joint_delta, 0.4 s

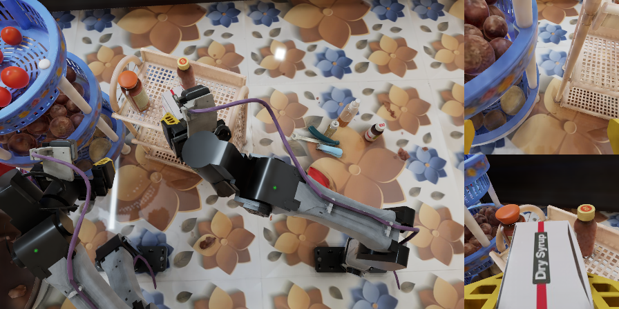R joints 71 102 117 -36 37 23, 252 120 429, 81 51 -28, 48 -86 -17, 39. L joints 39 40 64 -66 33 24, 194 353 305, 83 -3 -56, -2 -100 3, 93. Camera -26 23 987, 33 0 -94, 0 -100 0

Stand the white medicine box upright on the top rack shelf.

R455633539702545329495
